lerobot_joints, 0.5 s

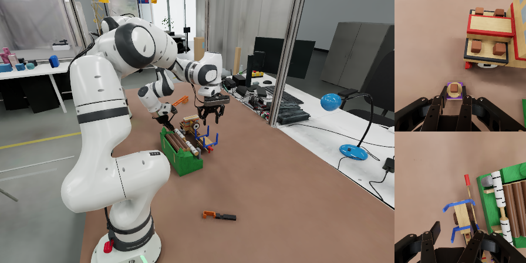R joints 95 25 -58 -109 24 121 122, 446 -113 200, 0 -1 -100, -100 8 0, 64. L joints -52 17 -6 -142 68 149 -134, 295 166 22, 44 13 -89, 27 -96 -1, 31. Camera 53 -936 716, 30 79 -53, 93 -36 0
{"right_j1.pos": 95.0, "right_j2.pos": 25.2, "right_j3.pos": -58.0, "right_j4.pos": -108.9, "right_j5.pos": 23.9, "right_j6.pos": 120.8, "right_j7.pos": 122.3, "right_grip.pos": 74, "left_j1.pos": -52.0, "left_j2.pos": 17.1, "left_j3.pos": -5.7, "left_j4.pos": -141.8, "left_j5.pos": 67.6, "left_j6.pos": 149.4, "left_j7.pos": -134.3, "left_grip.pos": 36}

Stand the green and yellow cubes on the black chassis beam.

{"right_j1.pos": 95.0, "right_j2.pos": 25.2, "right_j3.pos": -58.0, "right_j4.pos": -108.9, "right_j5.pos": 23.9, "right_j6.pos": 120.8, "right_j7.pos": 122.3, "right_grip.pos": 73, "left_j1.pos": -52.1, "left_j2.pos": 17.6, "left_j3.pos": -5.6, "left_j4.pos": -141.3, "left_j5.pos": 67.7, "left_j6.pos": 149.7, "left_j7.pos": -134.7, "left_grip.pos": 73}
